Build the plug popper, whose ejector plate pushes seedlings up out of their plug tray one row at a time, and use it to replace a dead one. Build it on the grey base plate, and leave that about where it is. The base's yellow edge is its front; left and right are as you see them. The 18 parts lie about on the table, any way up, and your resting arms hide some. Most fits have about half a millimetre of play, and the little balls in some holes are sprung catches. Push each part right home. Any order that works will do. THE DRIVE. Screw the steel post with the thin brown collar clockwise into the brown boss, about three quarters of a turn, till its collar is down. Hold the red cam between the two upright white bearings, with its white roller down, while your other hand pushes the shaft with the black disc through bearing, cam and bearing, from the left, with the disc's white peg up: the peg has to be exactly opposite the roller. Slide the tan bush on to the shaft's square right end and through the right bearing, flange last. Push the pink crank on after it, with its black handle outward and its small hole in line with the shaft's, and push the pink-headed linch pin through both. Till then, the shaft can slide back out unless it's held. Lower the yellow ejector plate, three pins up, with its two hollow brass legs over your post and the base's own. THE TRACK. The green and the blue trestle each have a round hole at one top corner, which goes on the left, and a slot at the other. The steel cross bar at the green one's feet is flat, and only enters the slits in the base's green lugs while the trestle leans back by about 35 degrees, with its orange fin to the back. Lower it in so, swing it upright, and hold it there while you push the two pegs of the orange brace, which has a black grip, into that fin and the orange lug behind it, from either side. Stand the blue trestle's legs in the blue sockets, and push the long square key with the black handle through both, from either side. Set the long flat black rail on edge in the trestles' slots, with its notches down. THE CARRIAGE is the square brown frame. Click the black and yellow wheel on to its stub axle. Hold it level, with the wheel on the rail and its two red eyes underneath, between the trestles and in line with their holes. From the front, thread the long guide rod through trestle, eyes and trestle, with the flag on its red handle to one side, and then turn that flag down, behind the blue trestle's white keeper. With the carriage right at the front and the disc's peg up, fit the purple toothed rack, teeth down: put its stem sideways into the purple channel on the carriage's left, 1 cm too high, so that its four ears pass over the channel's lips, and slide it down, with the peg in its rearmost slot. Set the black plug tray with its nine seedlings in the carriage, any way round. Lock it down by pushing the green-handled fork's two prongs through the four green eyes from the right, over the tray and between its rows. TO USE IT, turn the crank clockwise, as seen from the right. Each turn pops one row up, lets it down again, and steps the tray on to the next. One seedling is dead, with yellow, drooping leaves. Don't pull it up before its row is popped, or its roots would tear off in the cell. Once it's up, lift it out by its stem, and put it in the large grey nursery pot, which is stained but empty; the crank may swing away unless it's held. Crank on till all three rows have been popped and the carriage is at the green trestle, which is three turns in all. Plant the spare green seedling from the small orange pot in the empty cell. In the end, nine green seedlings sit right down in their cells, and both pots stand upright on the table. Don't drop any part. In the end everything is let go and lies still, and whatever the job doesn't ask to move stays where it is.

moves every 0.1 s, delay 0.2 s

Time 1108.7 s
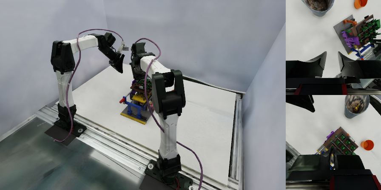C539 R490624435479569570596499529005 L463627469563577509547472416044

hold
hold
hold
hold
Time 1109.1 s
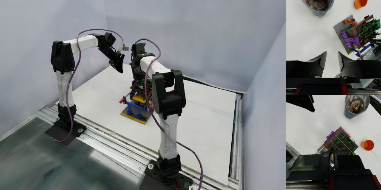C539 R490624435479568570596499529005 L463627469563577509547472416044

hold
R500502501
R499503502
R500505502
R500507502
R501510502
R500510501
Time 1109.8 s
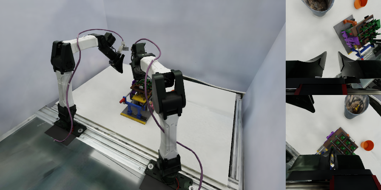C539 R490624436479568570596499529005 L463627469563577509547472416044

R500509501
R500508502
R500507501
R500507500
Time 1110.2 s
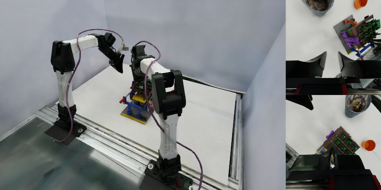C539 R490627435479569570596499529005 L463627469563577509547472416044

R500505500
R500503500
R500503500
R500503500
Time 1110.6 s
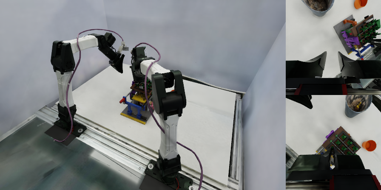C539 R490628435479568570596499529005 L463627469563577509547472416044

R500503500
R500503500
R500503500
R500503500
R500503500
R500503500
R500503500
R500503500
R500503500
R501503500
R501503500
R501503500
R501503500
R501503500
R500501499
R500500499500500500495
R500500499500500500516
R499500499500500500516
R500500499500500500514
hold
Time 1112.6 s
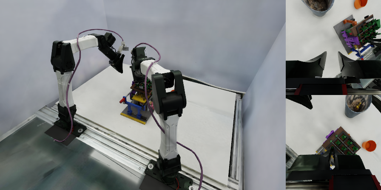C539 R490629436479567571596499529012 L463627469563577509547472416044

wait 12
R501492493498500499500
R502486487496500499500
R503479482496500499500
R503472481496499499500
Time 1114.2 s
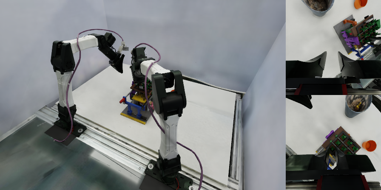C539 R490629435479568570596499529020 L463627469563577509547472416044

R502465486498500499500
R500461491498500499500
R497452501502500501500
R495447508506500502500
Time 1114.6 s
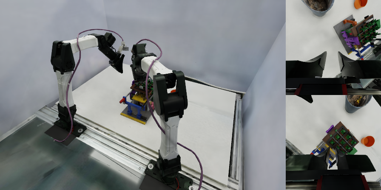C539 R492623430480572566596499529020 L463627469563577509547472416044

R496465509505500502500
R496488506
R497509503497499499500
R496512503496499499500
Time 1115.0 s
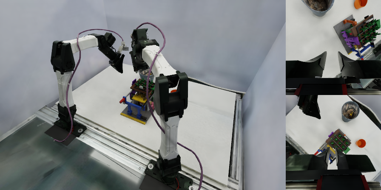C539 R491605431478565573596499529020 L463627469563577509547472416044

R496510505
R495509505
R496508506
R495508507
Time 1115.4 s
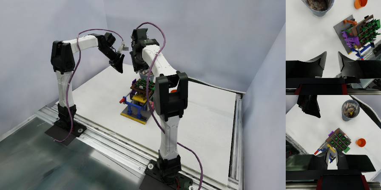C539 R492606430479566572596499529020 L463627469563577509547472416044

R495507507
R495507507
R496507507
R496507507
R495506507
R495506507
R496506507
R496506507
R495506507
R495506507
R496506507
R495506507
R495506507
R495506507
R495506507
R495506507
R496505507
R498501505
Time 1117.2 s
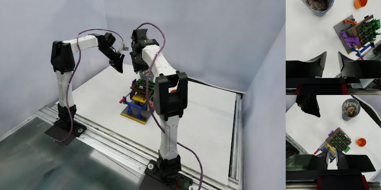C539 R492607431479567571596499529020 L463627469563577509547472416044

R499497502
R499494501
R499494501
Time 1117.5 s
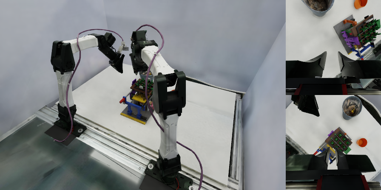C539 R491609432479569570596499529020 L463627469563577509547472416044

done
